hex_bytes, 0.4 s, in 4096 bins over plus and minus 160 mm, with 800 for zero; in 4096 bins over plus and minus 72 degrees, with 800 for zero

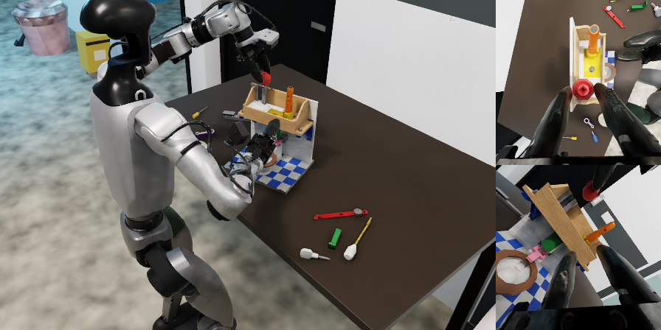R 66 606 965, 42 -13 90, 33 -90 -28, 31. L 42 512 1090, 44 89 -11, -49 14 -86, 32. Camera 783, 0 60 80, 100 0 0

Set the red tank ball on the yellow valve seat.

7FE8057FE8008008009347F18C0AB17688307CAFFF
